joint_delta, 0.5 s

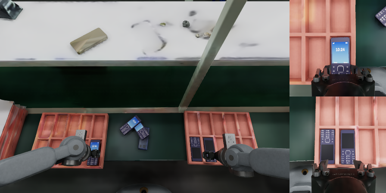R joints -106 -49 20 130 143 -3 20, 299 -336 109, 19 -1 -98, -4 -100 0, 71. L joints -30 -19 102 -124 -140 24 -55, 310 271 65, 10 0 -100, -1 -100 -1, 54. Camera 155 3 1024, 47 -1 -88, -1 -100 1

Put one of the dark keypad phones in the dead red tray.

R500500500500500500500501 L494481523514505486519465
